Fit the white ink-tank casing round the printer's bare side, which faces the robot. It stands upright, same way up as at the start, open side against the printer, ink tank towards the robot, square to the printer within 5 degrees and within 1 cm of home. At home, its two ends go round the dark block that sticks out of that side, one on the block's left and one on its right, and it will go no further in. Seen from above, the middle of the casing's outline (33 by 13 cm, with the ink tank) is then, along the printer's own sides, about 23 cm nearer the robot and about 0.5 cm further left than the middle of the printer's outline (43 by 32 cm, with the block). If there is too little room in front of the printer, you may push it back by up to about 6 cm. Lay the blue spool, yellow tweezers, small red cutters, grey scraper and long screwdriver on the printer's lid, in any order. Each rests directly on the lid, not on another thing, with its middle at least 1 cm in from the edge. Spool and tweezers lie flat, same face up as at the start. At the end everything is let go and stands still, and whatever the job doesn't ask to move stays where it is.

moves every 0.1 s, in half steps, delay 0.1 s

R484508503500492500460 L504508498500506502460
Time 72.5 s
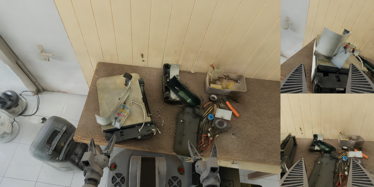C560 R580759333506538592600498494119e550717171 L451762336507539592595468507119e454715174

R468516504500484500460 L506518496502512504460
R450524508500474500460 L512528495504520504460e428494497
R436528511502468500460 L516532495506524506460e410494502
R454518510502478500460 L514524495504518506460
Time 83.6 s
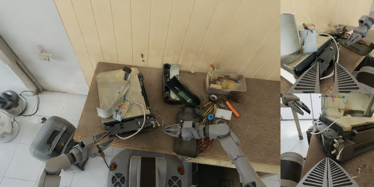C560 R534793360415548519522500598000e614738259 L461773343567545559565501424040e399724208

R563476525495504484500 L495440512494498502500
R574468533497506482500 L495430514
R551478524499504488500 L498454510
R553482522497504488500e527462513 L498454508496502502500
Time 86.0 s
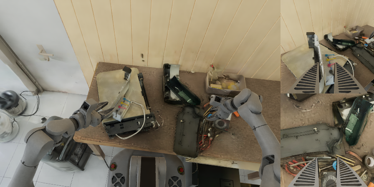C560 R606786381480597516540493592049e624709283 L461735370548561563579501439040e383706252

R551540526500504490500e491488522 L507500522500492502500e488436505
R552536534502504492500 L507512518496494504500
R531522523 L504510510
R527534517 L505502520500494502500
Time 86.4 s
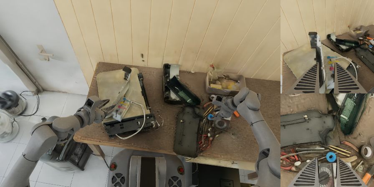C560 R615794385487598515542492591049e621709288 L462736375544562565582502443040e381697254

R531542517 L511508523500492502500
R523536511e491498512 L509502520500494502500e501464516
R510520502e500490506 L507500522500494502500e501462522
R505492512 L509506528498492502500
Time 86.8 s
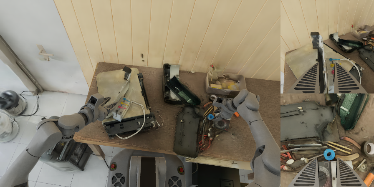C560 R619802386488598514542492591049e619710290 L464738379540563566584502447040e381691258

R506492508 L507498522500494502500
R506498502 L503490522502494504500e503498528
R506500502 L507502518500494502500e506516534
R506500502 L511484520502496500500
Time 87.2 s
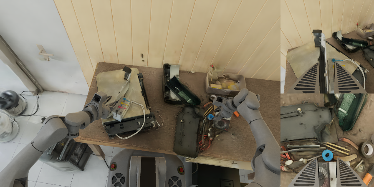C560 R619801388488598515541492591049e619708291 L464741383535565567587503451040e382686263

Re508484500 L510488510
Re508480500 L505488512502498500500e505534524
R504486510 L504498510500496502500e507546528
L512502505
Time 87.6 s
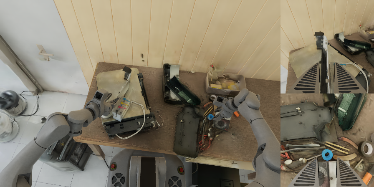C560 R620801388488598515542491590049e620707291 L465740386533565569588505454040e383689267

R502504496 L510496508500498500500
R502506494 L506502506
R502504496 L506498508
L504496504e505514512
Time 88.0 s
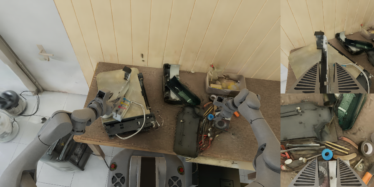C560 R620801388489598515542491590049e620706291 L466741387531565569589505455040e384692271

Re504488502 L502498502e502512508
Re504488502 L502504496
R500492508 L500504496
L500502496
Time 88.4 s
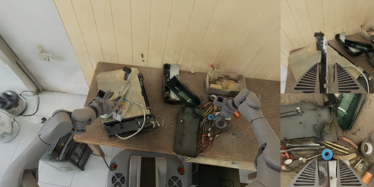C560 R620801388488598515542491590049e621705291 L467740388532565569589504455040e384693272

L500504496
L500504498
L502502498
hold
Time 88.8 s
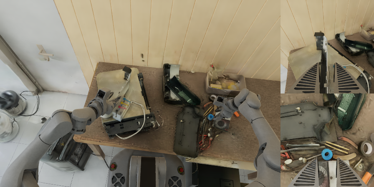C560 R620801388488598515542491590049e621705291 L467740388532565569589505455040e384694272

hold
hold
hold
R494518504 L509516514500498500500
R488538511 L513534527
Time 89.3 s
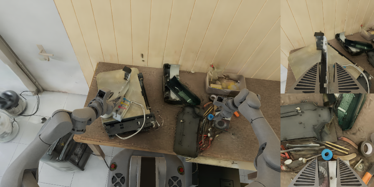C560 R620801388488598515542491590049e620705291 L467742388531566569589505455040e384694273

R486554507 L514526541
R488558501 L518522541
R492548498 L514514533
R494538496 L509508526e507498520
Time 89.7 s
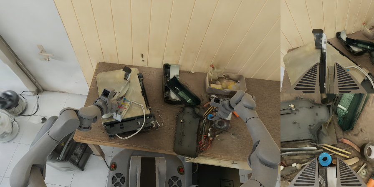C560 R618809391489598516542490590049e616709294 L470748394531566569589505455040e387699278

R496524496 L505506518e503488512
R496518496 L497494518
R498512496498500500475 L497492512502498500460
R498508494498500500475 L496494508502498500460
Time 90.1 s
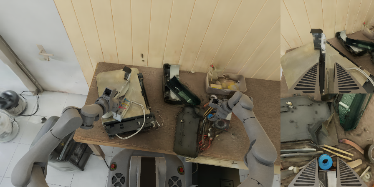C560 R618813391488598516542491590042e614710295 L471750396531566569589505455030e388699281

R500506494500500500490 L498496506502498500479
R500506494500500500491 L500498504500500498495
R502506492498500500491 L500498504500500498495
R504506492 L498498502500498500495
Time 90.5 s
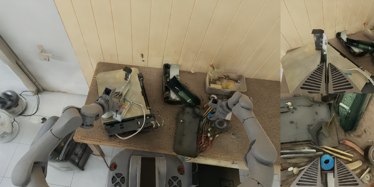C560 R617813392488598516541490591035e614711295 L471750397531566569589504455006e388699281

R502502492 L498494502
R502500492 L500490502
R504484492 L502480500
R504468494 L502474500
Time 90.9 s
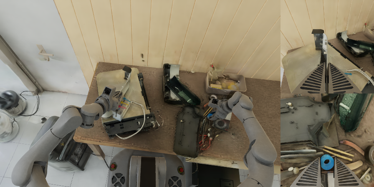C560 R617813391488598515541491591035e615710295 L471749397530566569590505456006e388698281

R508448500 L500464502
R510436500e526460493 L500460502e496470504
R510456502e520468495 L498472502e496474500
R506474508 L494480506
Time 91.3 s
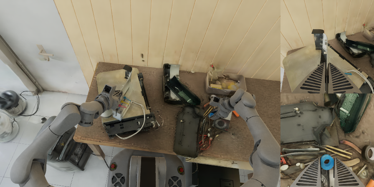C560 R617805390488598514541492591035e618706294 L471744396530566568590504456006e388695283

R504492504 L500490504
R504498500 L502492502
R504498500 L502494502
R504498500 L502494502
L502496502
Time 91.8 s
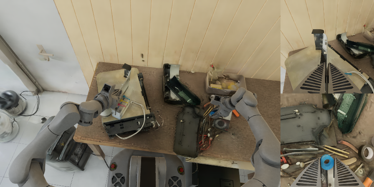C560 R617803390488598515541491591035e618704294 L471743397530566569590505456006e387694282

hold
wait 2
L503498488500510500495
L505498476500518500495
L495508470500518502495
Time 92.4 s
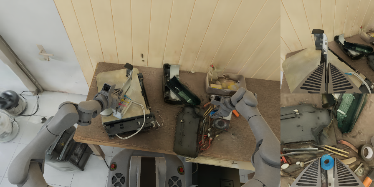C560 R617803390488598515541491591035e619704294 L473741396535565568588503452006e387693281

L494514466498518502495
L494514468498518504495
L497510472500518502495
L497508472500518502495
